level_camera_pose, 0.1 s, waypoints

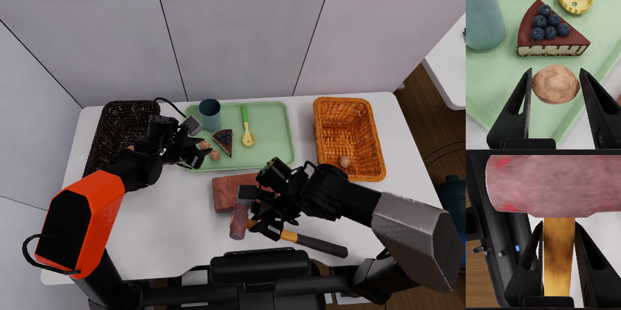R 55 653 104, -57 79 -22, 14 35 92, 24. L -89 668 340, 61 61 50, 66 -3 -75, 39. Camera 766, 0 91 42, 100 0 0
R514663276443579478514535592024 L478667335561561550566497425039

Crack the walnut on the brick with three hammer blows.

R512669272451584478511531594000 L475667340556563553570499428001
